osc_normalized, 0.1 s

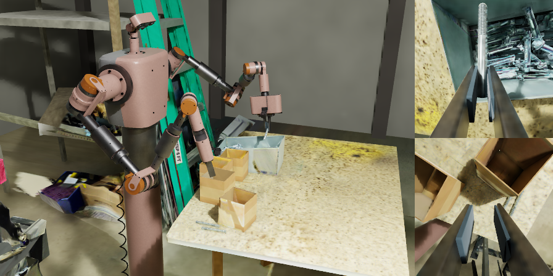R 450 -274 186, 24 13 -96, 46 -89 0, 21. L 540 270 192, 16 -12 -98, -98 7 -17, 9. Camera 948 -1676 862, -32 88 -34, 94 34 0

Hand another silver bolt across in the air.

[-0.091, -0.117, -0.093, -0.001, -0.019, -0.182, 0.48, 0.003, 0.000, 0.006, 0.000, 0.000, 0.000, 1.00]
